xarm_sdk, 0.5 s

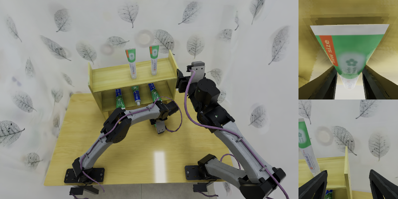R 318 -193 445, 99 17 -3, 17 -98 -6, 59. L 331 -67 18, 41 17 -90, -35 94 2, 37. Camera -183 -42 959, 57 1 -82, -2 -100 -2
right.set_servo_cartesian([317.7, -192.8, 445.1, -112.7, -86.3, -57.5])
right.set_gripper_position(564)
left.set_servo_cartesian([331.0, -67.2, 18.1, 178.7, 26.5, -160.0])
left.set_gripper_position(346)

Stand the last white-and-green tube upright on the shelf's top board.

right.set_servo_cartesian([317.6, -192.8, 445.0, -112.3, -86.3, -58.0])
right.set_gripper_position(569)
left.set_servo_cartesian([331.6, -68.5, 20.2, 179.5, 26.5, -159.7])
left.set_gripper_position(263)
